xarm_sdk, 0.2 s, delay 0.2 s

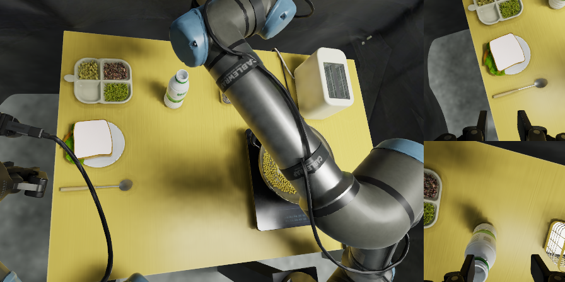R 712 39 244, 0 0 -100, 26 -97 0, 62. L 375 375 354, 25 -7 -96, -26 -97 0, 35. Camera 292 199 874, 24 -28 -93, -7 -96 27
right.set_servo_cartesian([711.7, 38.7, 244.0, 180.0, 0.2, 15.0])
right.set_gripper_position(598)
left.set_servo_cartesian([375.0, 375.2, 354.1, 179.7, -15.2, -14.8])
left.set_gripper_position(340)

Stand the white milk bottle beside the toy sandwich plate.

right.set_servo_cartesian([659.7, 63.2, 271.8, 180.0, 0.0, 15.0])
right.set_gripper_position(591)
left.set_servo_cartesian([375.0, 375.0, 353.8, 179.7, -15.3, -14.7])
left.set_gripper_position(343)
